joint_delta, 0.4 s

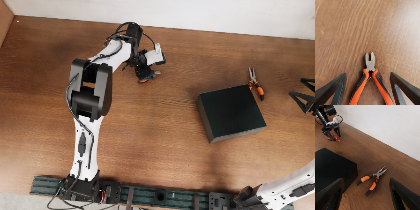R joints -46 123 98 -79 -72 -107, 382 -415 183, 63 71 -31, 75 -66 3, 65. L joints -10 137 106 -43 26 58, 496 95 23, 16 -46 -87, -95 -32 0, 66. Camera 8 32 803, 39 3 -92, 10 -100 1

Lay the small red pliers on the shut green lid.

R500500500500500500501 L493509495514495476501
